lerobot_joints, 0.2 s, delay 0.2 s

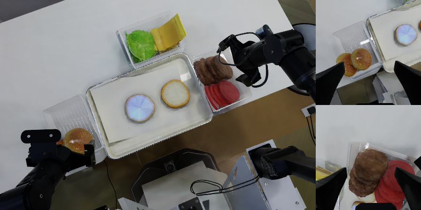R joints -2 86 -61 10 55 65, 319 -266 93, 24 11 -96, -92 -30 -26, 99. L joints -1 60 -54 -12 64 19, 236 239 167, 39 -13 -91, -31 -95 0, 99. Camera 162 27 756, 17 -6 -98, -34 -94 0
{"right_j1.pos": -2.3, "right_j2.pos": 86.2, "right_j3.pos": -61.0, "right_j4.pos": 9.6, "right_j5.pos": 55.2, "right_j6.pos": 65.2, "right_grip.pos": 100, "left_j1.pos": -1.1, "left_j2.pos": 60.4, "left_j3.pos": -53.5, "left_j4.pos": -11.8, "left_j5.pos": 63.9, "left_j6.pos": 18.6, "left_grip.pos": 99}

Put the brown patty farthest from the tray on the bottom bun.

{"right_j1.pos": -2.2, "right_j2.pos": 87.2, "right_j3.pos": -59.2, "right_j4.pos": 10.1, "right_j5.pos": 52.1, "right_j6.pos": 64.5, "right_grip.pos": 100, "left_j1.pos": -1.1, "left_j2.pos": 60.4, "left_j3.pos": -53.5, "left_j4.pos": -11.8, "left_j5.pos": 63.9, "left_j6.pos": 18.6, "left_grip.pos": 100}
